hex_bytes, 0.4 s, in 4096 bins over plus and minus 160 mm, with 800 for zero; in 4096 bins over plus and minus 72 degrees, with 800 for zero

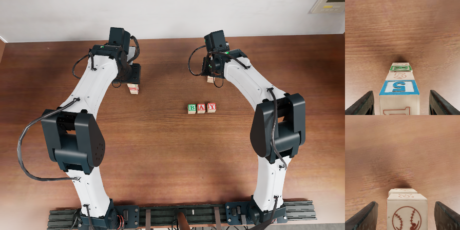R 161 707 464, 9 87 48, 99 -1 -16, 54. L -167 680 408, 1 95 30, 100 0 -5, 54. Camera 789, -1 93 35, 100 1 0

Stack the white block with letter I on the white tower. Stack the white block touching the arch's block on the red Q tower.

8E57E76D881F8498136C689B8066B98048618006D7
